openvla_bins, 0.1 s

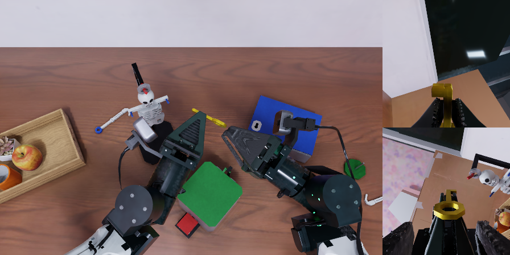R 71 14 531, -81 -58 5, -2 13 99, 53. L 15 -17 538, 45 -88 12, 2 -12 -99, 5. Camera 803, -1 -44 -90

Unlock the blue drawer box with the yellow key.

125 126 128 128 129 129 143 128 128 128 128 128 128 0
